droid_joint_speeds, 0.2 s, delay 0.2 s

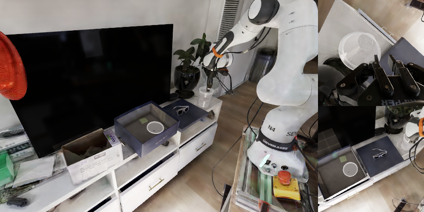R joints -62 32 11 -112 -13 151 -62, 397 -499 181, 3 -9 -100, -35 93 -10, 28. Camera 156 681 736, 41 -74 -53, -86 -50 3

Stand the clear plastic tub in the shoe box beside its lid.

[0.03, 0.12, -0.05, 0.04, -0.02, 0.10, 0.02, 0.67]
